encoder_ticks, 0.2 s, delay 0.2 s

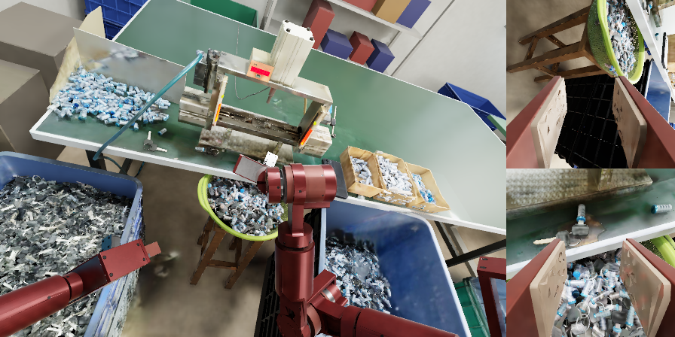R joints 157 -100 -90 -107 -42 101 26, 618 -396 98, 49 -51 -71, -72 -69 0, 30. L joints 31 108 -43 -92 -24 69 -54, 528 -75 61, 25 -77 -59, -13 -63 77, 28. Base. Head -34 56. Camera 349 -36 583, 44 -52 -74, -47 -83 31
3835,906,1024,832,1570,3197,2349,30,2401,3275,1555,1001,1777,2838,1436,28,0,0,2048,1661,2684

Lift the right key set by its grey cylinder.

3835,906,1024,832,1570,3197,2349,29,2401,3275,1555,1001,1777,2838,1435,27,17,-9,2059,1662,2684
